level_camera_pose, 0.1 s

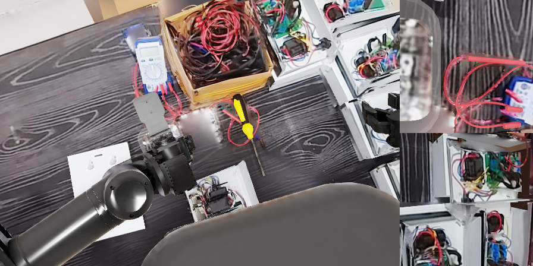R 352 718 234, -19 75 63, 96 0 29, 49. L -76 844 168, -15 94 31, 91 1 41, 83. Camera 939, 0 97 24, 100 0 0
R588679309481575563596500529049 L481711292485594531591501541083

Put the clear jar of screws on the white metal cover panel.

R586681309481575563596500529050 L474711290487594531593500537068
